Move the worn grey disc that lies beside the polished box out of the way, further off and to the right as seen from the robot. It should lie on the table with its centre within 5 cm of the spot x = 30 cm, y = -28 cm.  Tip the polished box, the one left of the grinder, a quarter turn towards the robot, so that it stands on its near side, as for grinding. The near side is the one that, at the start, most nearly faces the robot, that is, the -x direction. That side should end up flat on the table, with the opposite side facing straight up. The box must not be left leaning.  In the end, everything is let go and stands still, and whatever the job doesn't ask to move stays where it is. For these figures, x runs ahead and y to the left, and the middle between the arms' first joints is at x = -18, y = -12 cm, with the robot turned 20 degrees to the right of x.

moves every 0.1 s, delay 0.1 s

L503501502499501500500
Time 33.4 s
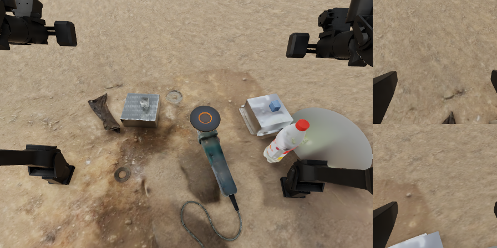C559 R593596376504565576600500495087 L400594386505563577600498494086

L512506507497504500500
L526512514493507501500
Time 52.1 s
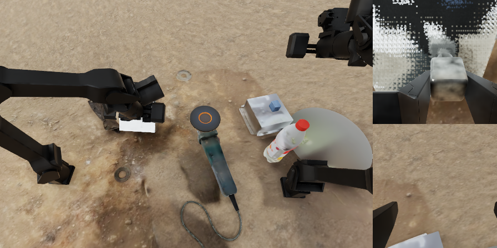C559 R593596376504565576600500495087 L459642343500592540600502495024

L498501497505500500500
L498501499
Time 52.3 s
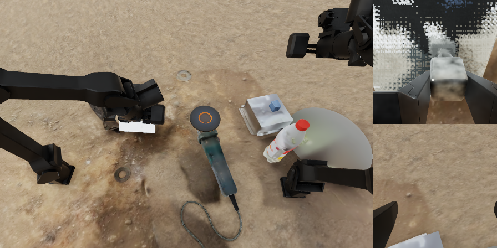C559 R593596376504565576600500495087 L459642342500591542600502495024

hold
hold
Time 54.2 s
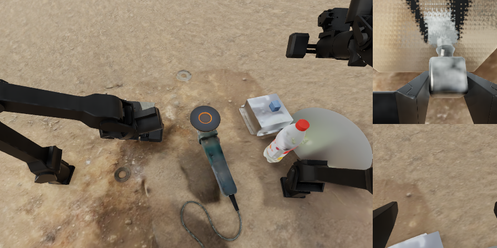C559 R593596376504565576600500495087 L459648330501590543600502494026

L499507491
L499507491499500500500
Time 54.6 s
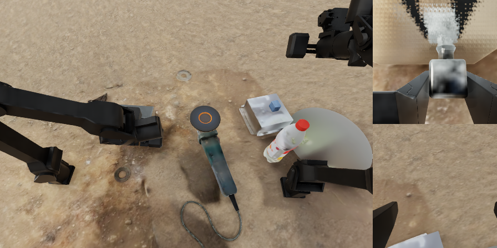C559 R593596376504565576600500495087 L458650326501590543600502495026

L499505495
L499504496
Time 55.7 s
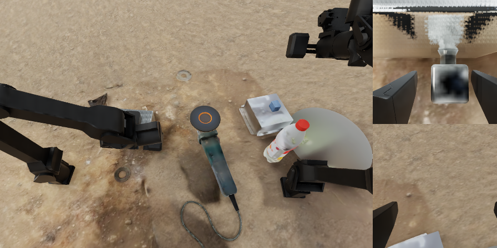C559 R593596376504565576600500495087 L458652325500591542600502495049

L500488495498500500510
L500487495498500500506
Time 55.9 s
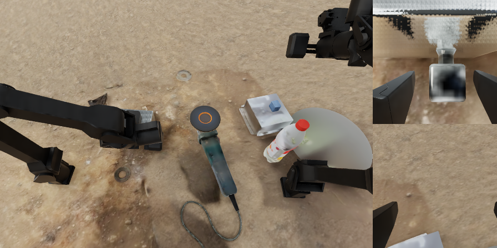C559 R593596376504565576600500495087 L458651324500591541600502495057

L500487496499503500514
L500487496500505500514
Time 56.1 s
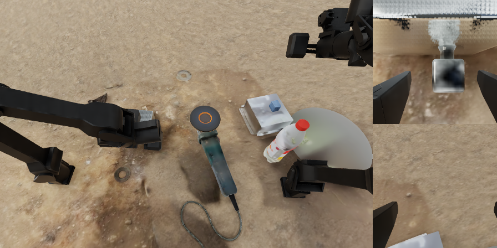C559 R593596376504565576600500495087 L458648323500592540600503495064

L500485496500506500507
L500486496500507500500
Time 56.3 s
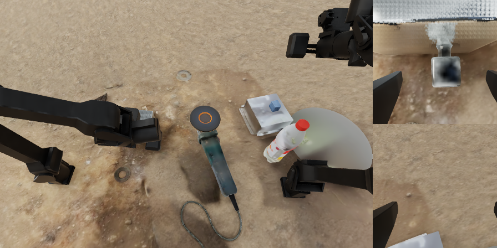C559 R593596376504565576600500495087 L458646322501592540600503491076

L500485496500507499500
L500489497500505500500
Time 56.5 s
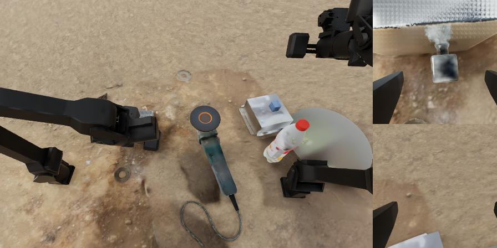C559 R593596376504565576600500495087 L458643322503592540599502486074

L500489498500505500511
L498488498500506500511
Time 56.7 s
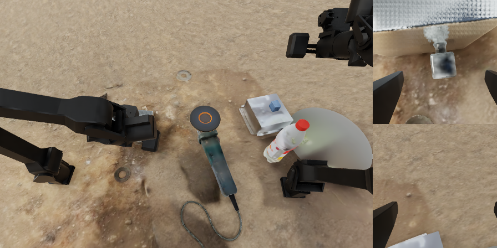C559 R593596376504565576600500495087 L458641321505592539598502483077

L498486498500506500506
L498485498500506499500
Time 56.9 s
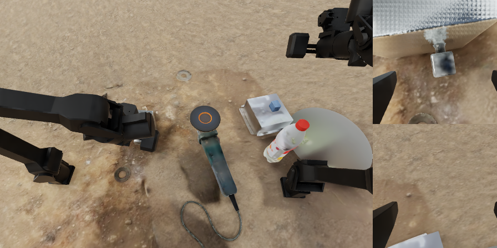C559 R593596376504565576600500495087 L458638321506592539598502478087

L497485498500506499500
L497485498500507500500
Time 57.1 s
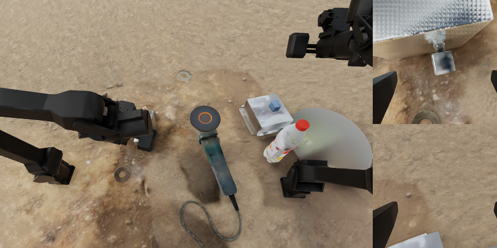C559 R593596376504565576600500495087 L457635320508592539597502474086

L499491499500504500500
L497491500500504500500
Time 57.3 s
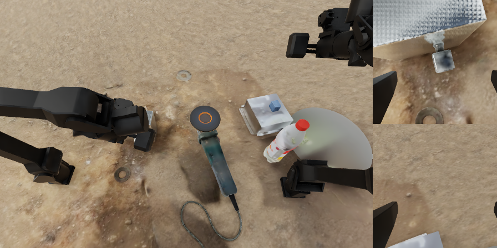C559 R593596376504565576600500495087 L457633320510592538595502470086

L495489500500505500500
L495486500500506500500
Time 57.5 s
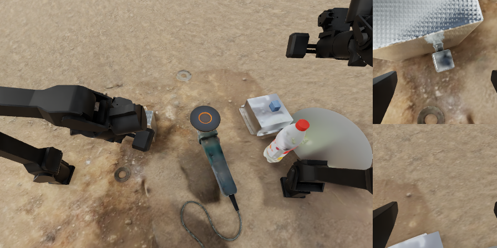C559 R593596376504565576600500495087 L456631320511592538595502468086

L495486501500506500500
L495486501500506500500
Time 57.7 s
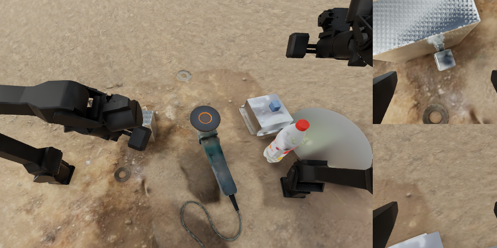C559 R593596376504565576600500495087 L455628320513592537593502463086

L494486500500507500500
L496490500500505500500
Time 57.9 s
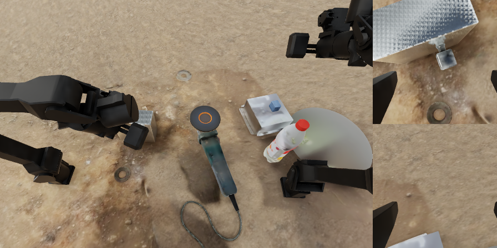C559 R593596376504565576600500495087 L454625320514592536591502459086

L498495500
hold
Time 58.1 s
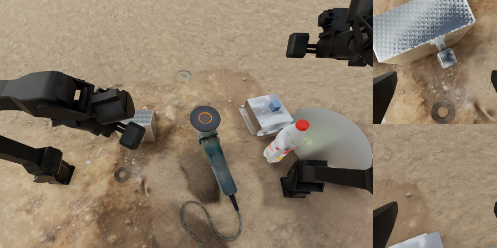C559 R593596376504565576600500495087 L453624320515592536590502456086

hold
hold
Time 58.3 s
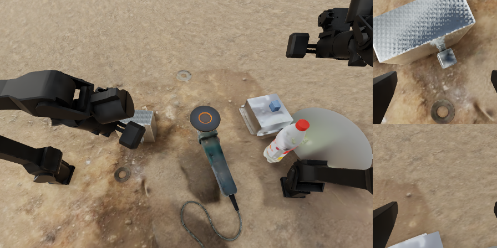C559 R593596376504565576600500495087 L453623320515592536590502456086

hold
L500500502
L500499508500499499500
L500497515500497497500
L501494523500496496500
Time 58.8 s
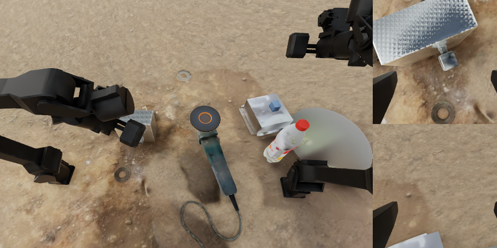C559 R593596376504565576600500495087 L453623322516592536591501458086

L499492531500495495500
L496489537501494494500
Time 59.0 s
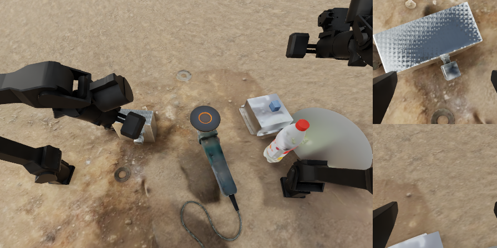C559 R593596376504565576600500495087 L453622325517592536592499460086

L493488543502494493500
L488485549504493493500
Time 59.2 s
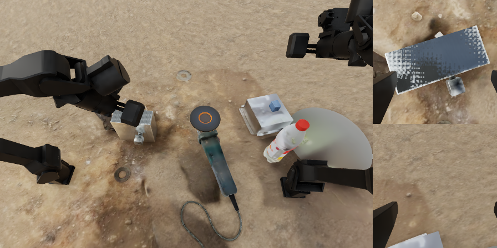C559 R593596376504565576600500495087 L452620335519590538593495465086

L482483552506493494500
L475480554508492494500
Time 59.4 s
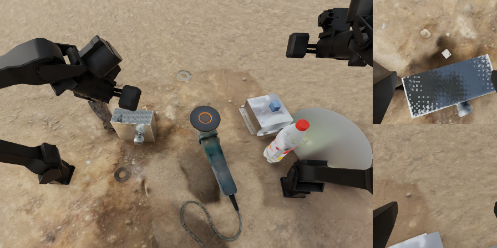C559 R593596376504565576600500495087 L449617345522588541595491469086

L468479555509492495500
L461477553511492496500
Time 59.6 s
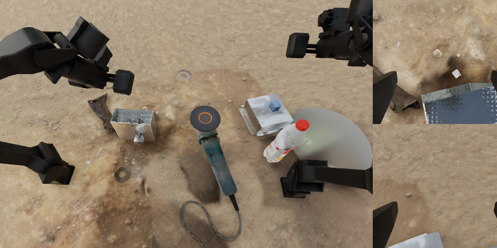C559 R593596376504565576600500495087 L444613356522585548596489474086

L456476550512492497500
L451476545512492499500
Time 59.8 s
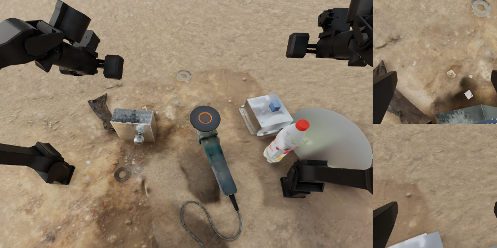C559 R593596376504565576600500495087 L435609366522581555597488479086

L449476539512492501500
L449477532512492503500
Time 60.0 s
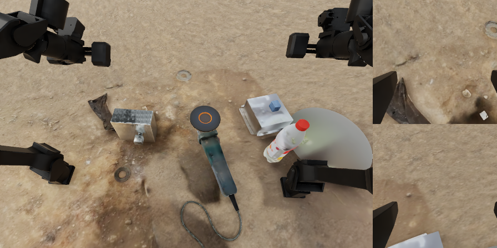C559 R593596376504565576600500495087 L428606373520577561598489483086

L452478525511493504500
L456480519510494504500
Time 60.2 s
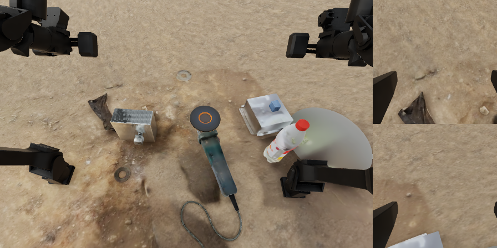C559 R593596376504565576600500495087 L415600381513571569599493489086

L463484513508495503500
L473489508506496503500
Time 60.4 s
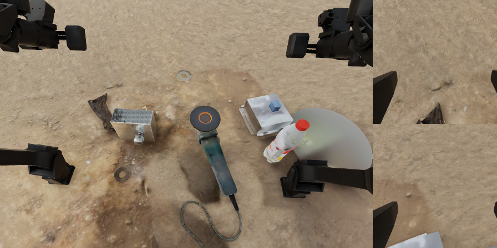C559 R593596376504565576600500495087 L406596384508566574600496493086

L484492505504498502500
L494497502
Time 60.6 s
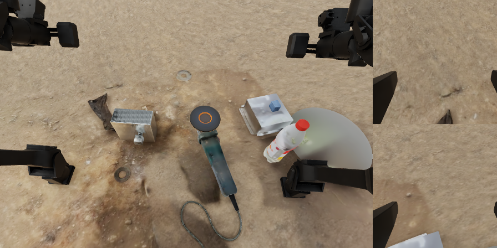C559 R593596376504565576600500495087 L401594386505564577600498495086

hold
hold
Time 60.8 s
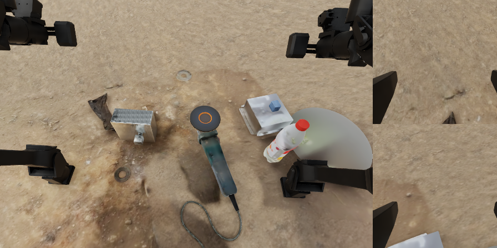C559 R593596376504565576600500495087 L400594386505563577600498495086

hold
hold
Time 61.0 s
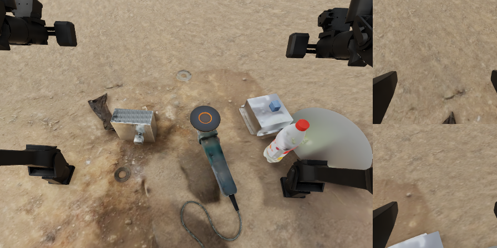C559 R593596376504565576600500495087 L400594386505563577600498495086

hold
hold
